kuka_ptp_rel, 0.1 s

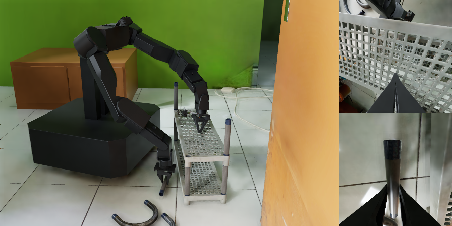R joints -35 14 58 -30 31 51 7, 395 -214 31, -1 3 -100, 99 16 0, 23. L joints 65 0 -91 45 -29 -55 19, 521 -41 263, 5 -31 -95, -56 78 -28, 0. Camera 946 -1666 972, -32 88 -34, 94 34 0

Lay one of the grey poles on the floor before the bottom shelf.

R: PTP_REL {A1 -0.44, A2 -0.94, A3 0.60, A4 2.34, A5 0.54, A6 -0.85, A7 -1.31}
R: GRIP(0.0)
